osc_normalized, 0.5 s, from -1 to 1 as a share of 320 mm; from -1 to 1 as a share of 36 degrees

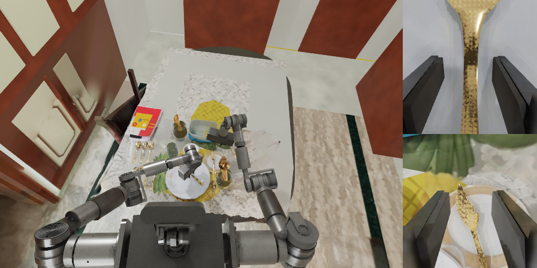R 611 -195 114, 17 7 -98, -25 -96 -11, 26. L 460 -35 19, 0 0 -100, 74 -67 0, 30. Camera -110 -49 1316, 55 -4 -83, -2 -100 3

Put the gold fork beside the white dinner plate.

[0.000, 0.000, 0.000, 0.000, 0.000, 0.000, 0.34, -0.001, -0.001, 0.002, 0.005, 0.002, 0.005, 1.00]
